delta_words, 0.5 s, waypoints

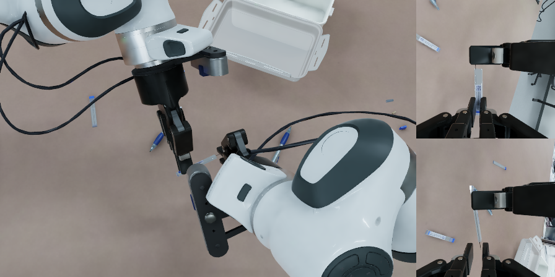R 39 635 272, -29 71 64, -23 -70 67, 17. L -30 628 253, 24 71 -67, 29 -71 -65, 10. Camera 799, 1 90 43, 100 -1 0

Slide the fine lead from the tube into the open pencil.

R left 3 up 2 tipaway 0 close 1 L up 1 away 1 tipaway 0 close 1
